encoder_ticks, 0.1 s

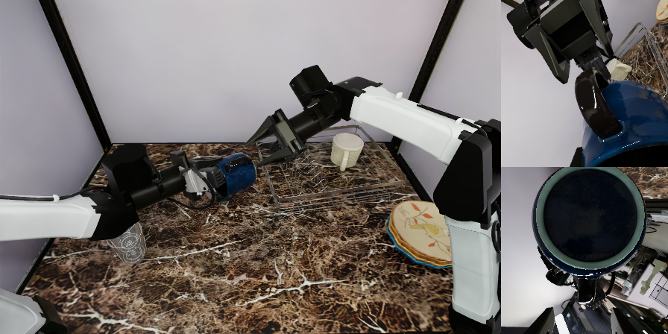R joints 37 118 117 -55 -66 94, 290 2 305, -35 87 -33, -71 -48 -51, 48. L joints -41 79 38 40 13 64, 298 85 274, 58 -82 -2, -38 -25 -89, 6. Camera -179 20 667, 76 -1 -65, -1 -100 0
2471,3385,3374,1427,1297,3115,48,1580,2945,2486,2500,2198,2773,6

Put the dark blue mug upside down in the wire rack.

2491,3380,3340,1506,1316,3173,48,1578,2943,2488,2500,2195,2770,0
